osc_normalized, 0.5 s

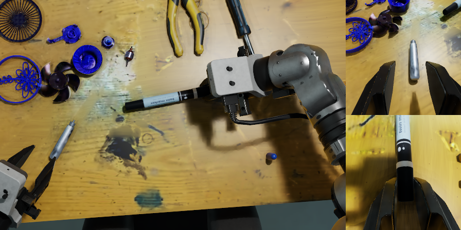R 243 -80 13, -8 72 -69, 99 12 0, 16. L 153 181 53, 70 -45 -56, -54 -84 0, 33. Camera 155 -5 721, 7 -2 -100, -7 -100 2

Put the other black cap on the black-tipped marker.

[-0.001, 0.002, -0.017, 0.000, 0.000, 0.000, 1.00, -0.014, 0.005, -0.022, 0.013, -0.008, 0.040, 0.16]
